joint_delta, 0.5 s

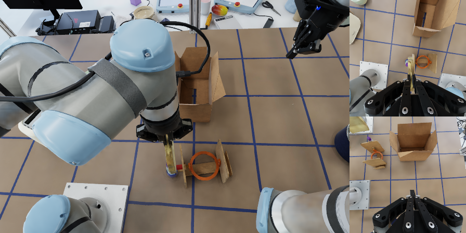R joints 75 -94 98 -91 -75 -104, 486 -301 312, 1 26 -97, 100 -3 0, 0. L joints -127 -69 -113 -88 91 -46, 194 66 303, 0 1 -100, 16 -99 -1, 9. Camera 1 -2 775, 49 10 -87, 6 -100 -8

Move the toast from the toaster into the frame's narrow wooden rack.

R500500500500500500499 L451441531527500445491
